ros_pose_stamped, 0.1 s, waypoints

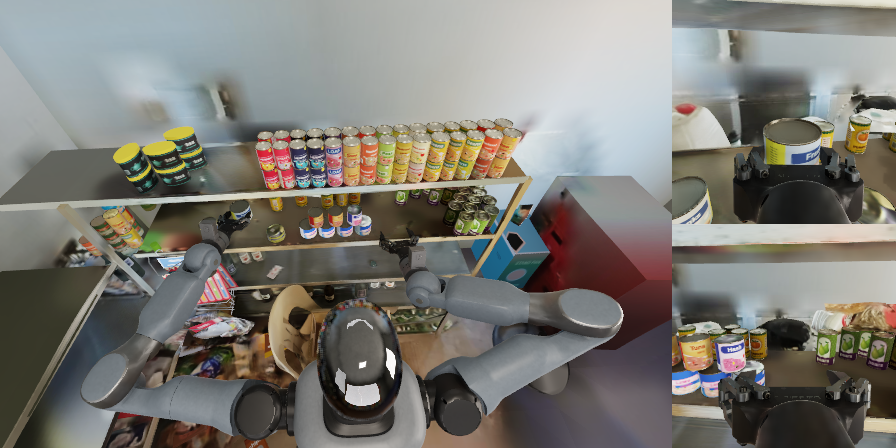R 550 -186 118, 96 9 -25, 9 -100 0, 94. L 679 391 129, 95 -16 -28, -17 -99 0, 71. Camera -127 27 923, 67 0 -74, -4 -100 -3
right_pose: {position: {x: 0.5502, y: -0.1864, z: 0.1182}, orientation: {x: -0.789, y: -0.037, z: -0.612, w: 0.029}}
right_gripper: {position: 0.0942}
left_pose: {position: {x: 0.6787, y: 0.3915, z: 0.1292}, orientation: {x: 0.796, y: -0.066, z: 0.600, w: 0.051}}
left_gripper: {position: 0.0709}

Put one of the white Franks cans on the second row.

right_pose: {position: {x: 0.5390, y: -0.2177, z: 0.1168}, orientation: {x: -0.792, y: -0.039, z: -0.608, w: 0.030}}
right_gripper: {position: 0.0949}
left_pose: {position: {x: 0.6750, y: 0.2983, z: 0.1555}, orientation: {x: 0.790, y: -0.082, z: 0.604, w: 0.062}}
left_gripper: {position: 0.0589}
